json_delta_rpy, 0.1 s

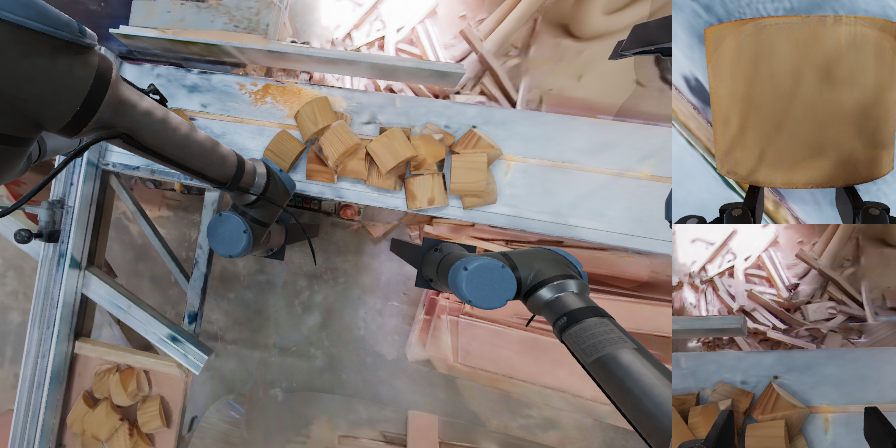R 377 -358 508, 45 1 -89, 0 -100 -1, 87. L 342 725 117, 0 -1 -100, -76 65 0, 51. Camera 75 -2 857, 0 9 -100, 17 -98 -9

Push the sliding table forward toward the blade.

{"left": {"position": {"x": -3.8, "y": -4.9, "z": -0.1}}}
